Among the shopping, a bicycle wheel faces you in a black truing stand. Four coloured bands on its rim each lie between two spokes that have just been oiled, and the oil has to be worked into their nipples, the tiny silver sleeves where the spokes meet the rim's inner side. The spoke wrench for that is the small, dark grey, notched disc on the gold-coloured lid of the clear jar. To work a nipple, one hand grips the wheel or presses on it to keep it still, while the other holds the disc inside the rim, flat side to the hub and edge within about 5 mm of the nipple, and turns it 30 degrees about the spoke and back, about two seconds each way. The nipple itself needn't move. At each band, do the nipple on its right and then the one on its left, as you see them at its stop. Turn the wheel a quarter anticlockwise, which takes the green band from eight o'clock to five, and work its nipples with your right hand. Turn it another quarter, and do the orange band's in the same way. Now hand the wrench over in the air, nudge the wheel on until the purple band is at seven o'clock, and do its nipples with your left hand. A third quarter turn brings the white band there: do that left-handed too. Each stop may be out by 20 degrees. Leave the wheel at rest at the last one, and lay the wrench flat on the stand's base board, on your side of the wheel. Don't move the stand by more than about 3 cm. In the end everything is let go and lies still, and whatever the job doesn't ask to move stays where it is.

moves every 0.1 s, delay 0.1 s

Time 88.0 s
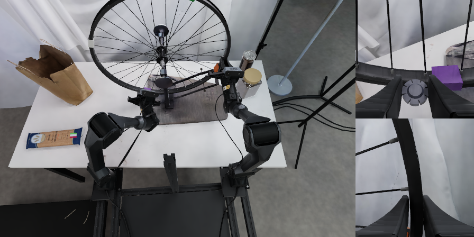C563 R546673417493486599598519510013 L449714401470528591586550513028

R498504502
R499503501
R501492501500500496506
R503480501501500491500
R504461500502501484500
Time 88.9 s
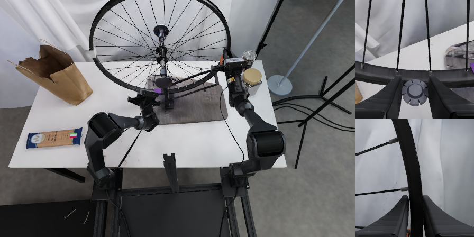C563 R548653417489482598599492509013 L449714401470528591586550513028

R489443498503501475500
R485446497503501476500
R482448497502501476500
R478450497502500476500
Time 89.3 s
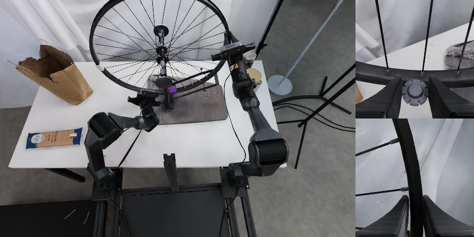C563 R543634416484480597593464508013 L449714401470528591586550513028

R476452497502500476500
R472454496502500477500
R469455496503500477500
R465457496503500476500
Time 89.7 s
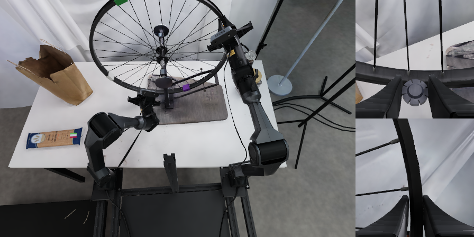C563 R534617415478481596579440507013 L449714401470528591586550513028

R463459496503500476500
R460462496503499476500
R458465496502499476500
R457470496502499477500
